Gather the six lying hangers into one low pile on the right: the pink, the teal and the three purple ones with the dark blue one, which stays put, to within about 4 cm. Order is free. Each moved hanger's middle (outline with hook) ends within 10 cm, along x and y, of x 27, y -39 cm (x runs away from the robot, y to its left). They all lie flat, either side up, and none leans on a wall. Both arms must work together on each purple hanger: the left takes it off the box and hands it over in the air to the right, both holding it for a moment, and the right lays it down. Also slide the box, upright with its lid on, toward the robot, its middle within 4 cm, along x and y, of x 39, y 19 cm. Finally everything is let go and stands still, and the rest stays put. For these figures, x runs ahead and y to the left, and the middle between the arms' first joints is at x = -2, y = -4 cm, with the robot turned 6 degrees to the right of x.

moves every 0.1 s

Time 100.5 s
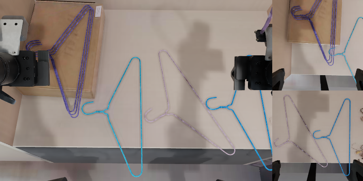C568 R570631313499591542600501500090 L443625315498588548600502501090

R498509503498498499460 L502505502499500500460
R495519506496496499460 L503510504497500500460
R492532511494493498461 L505517506495500500460
R489541514492491498481 L507520509495500500473
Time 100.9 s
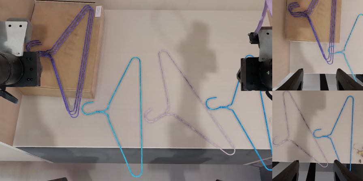C568 R569637314498593538600501503038 L444629315499590544600501500035

R490538515494491497490 L506519509496500500483
R491537516495490497500 L506520511496499500500
R491537517495490496500 L506521512495499501500
R491534515495490497500 L506521512495499501500
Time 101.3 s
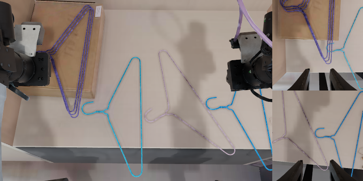C568 R566649318497595530599500512033 L447636317500593538600501498025

R490537515494490497500 L506523512495499501500
R490539515494489497500 L506523512495499500500
R490536514494490497500 L506521512495499500500
R489539514493489497500 L507522512495499500500
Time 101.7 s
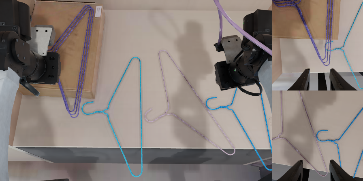C568 R563660323496597523598499521033 L449644320500595531600501497025

R489540514493489497500 L507524512494499501500
R490537511494490497500 L507523510495499501500
R490540511493490497500 L507524511494499501500
R489540511493489497500 L507525511494499501500
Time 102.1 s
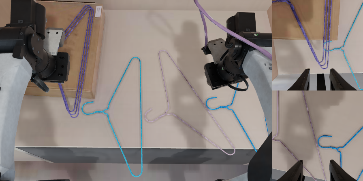C568 R561672328497599515596498529033 L452651323500597525600501496025

R490538511493489497500 L506522510494499501500
R489540510492489497500 L507524509494499501500
R489539511492489497500 L507525509494499501500
R489535511493490497500 L507524508494499500500
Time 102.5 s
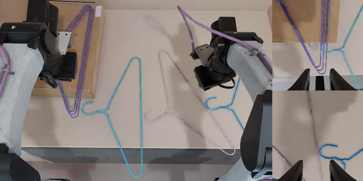C568 R558685331498600506592499538033 L455659326500598518600501496025

R490535513494489497500 L508527509493500500500
R491535514494489497500 L508528510492500500500
R492528511495490498500 L508524508493500501500
R493530507496493499500 L508524508493500501500
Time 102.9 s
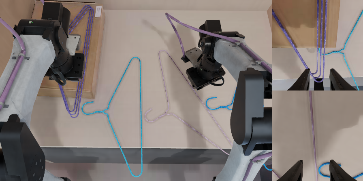C568 R556697335500600500589500546033 L457668328500600509600500495025

R495528503498495499500 L508520509494499501500
R496528503499496499500 L507519510495499501500
R496525499498497500500 L507517510495499501500
R497521495497497500500 L506513510497500501500
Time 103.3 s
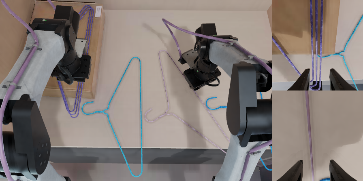C568 R555703338500600502588499547033 L460675330500600502600500494025

R497516493497498500500 L505510509497500500500
R497513492497498500500 L504508508
R497513491496498500500 L504506507498499500500
R497514490496498500500 L504505506498499500500
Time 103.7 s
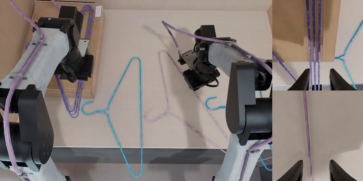C568 R555705339500600503588498547033 L461679332500600500600500494025

R497515489495498500500 L505505506497500500500
R497516489495498500500 L505506505
R497515489495498500500 L505505504
R497513489495498500500 L504503502
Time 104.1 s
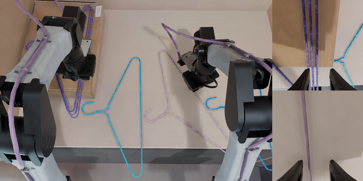C568 R555708339500600503588498547033 L462681333500600499600500493025

R498510489495498500500 L503500502
R497508489496498500500 L502500501
R497508489495498500500 L502499501
R497508488495498500500 L502499501
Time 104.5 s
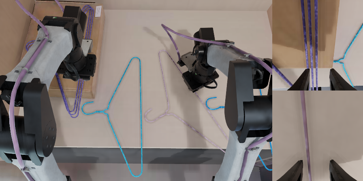C568 R555708339500600503588498547033 L462681334500600499600500494025

R497507489495498500500 L502499501
R498506489495498500500
R498506489496498500500 L501500497
R498506489496498500500 L500500497
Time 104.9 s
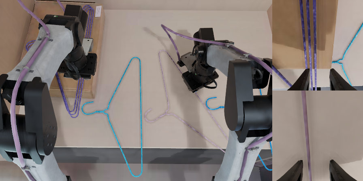C568 R555708339500600503588498548033 L462681334500600499600500494025

R498506489496499500500 L500500498
R498506489496499500500
R498506489496499500500
R498506489496499500500
R498506489496499500500
R498506489496499500500
R498506489496499500500
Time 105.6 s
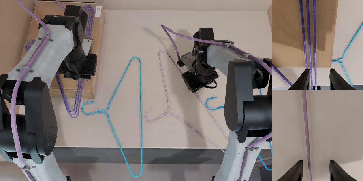C568 R555708339500600503588498548033 L462681333500600498600500494025

R498506489496499500468 L502508500
R498505489496499500468 L503515499500501500500
R501505492496500499487 L503520499
R503505493497500499500 L502523498
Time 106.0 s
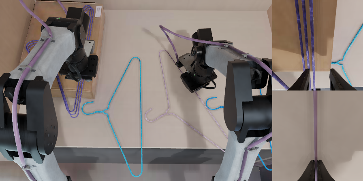C568 R554708338499600502587500549003 L463683333500600498600500493025

R502505493497500499500 L500522499
R502505493497500499500 L500519500
R502497493497500499498 L500514500
R502488493497500499498 L500509500
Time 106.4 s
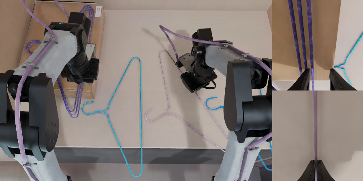C568 R554708338499600502587500549003 L463687333500600498600500493025

R509475492497501499498 L500508499
R515462492497502499498 L500508498
R515462493497501499498 L500508497
R526465499500507500498 L500508497
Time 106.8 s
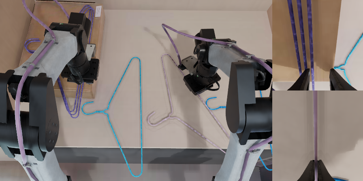C568 R556706333501600494587502548003 L463688333500600498600500493025

R536470506504512500498 L500506498
R530473510506512500498 L500505497
R533474511508512500498 L500505497
R536475512508513500498 L500505497
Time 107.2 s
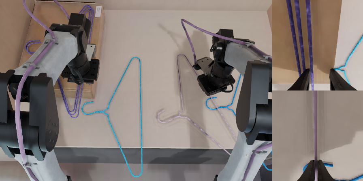C568 R567704331500600492592503538003 L463688334500600499600500493025

R533476512508512500498 L500503498
R539477510508514500498 L500501498
R541477510508514499498 L500502498
R536477511508512499498 L500501498
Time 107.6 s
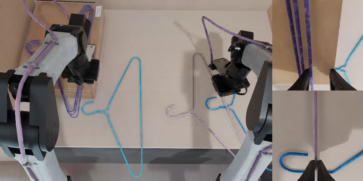C568 R578704329499600492597503526003 L463689334500600499600500493025

R539477511508513499498 L500501498
R541477512508514499498 L500501497
R538478514508512499498 L500501498
R542479514507513498498 L500502498
